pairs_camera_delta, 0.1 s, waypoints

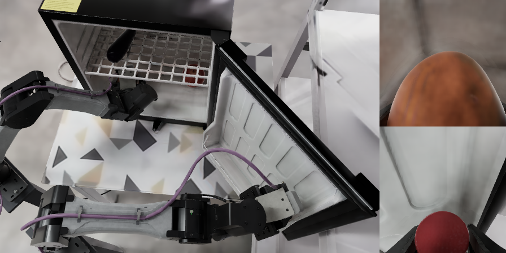R 214 172 646, 88 -9 47, 31 86 -41, 36. L -221 -175 1058, -17 -72 67, 98 -15 10, 68. Camera 960, 0 -44 -90

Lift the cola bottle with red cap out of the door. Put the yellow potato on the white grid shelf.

R: position x=+0 y=-15 z=-31 rotation rx=+0.5 ry=+0.7 rz=-1.1 grip=-36 | L: position x=+0 y=-4 z=-9 rotation rx=-0.6 ry=+0.1 rz=+0.5 grip=-41
